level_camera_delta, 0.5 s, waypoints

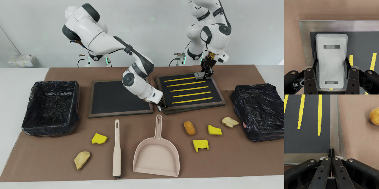R 143 840 540, 61 79 8, 12 0 -99, 0. L 428 832 797, -4 100 -1, 12 0 -99, 48. Camera 889, 0 80 60, 100 0 0

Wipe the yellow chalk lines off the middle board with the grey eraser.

R500506499501500500499 L477509496500500501460
